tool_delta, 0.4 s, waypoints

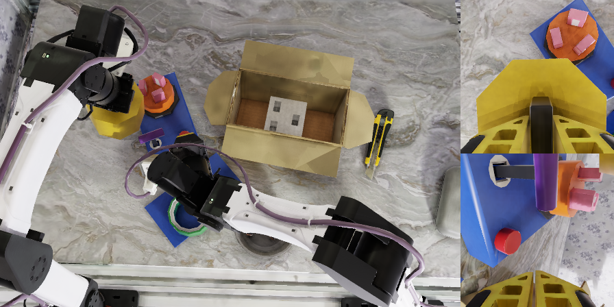R -108 822 332, -21 53 82, -13 -85 51, 0. L -235 708 382, -9 93 37, 96 17 -21, 14. Camera 935, -2 94 35, 100 2 0

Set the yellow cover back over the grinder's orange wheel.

R500500500500500500500 L584523513477510516486
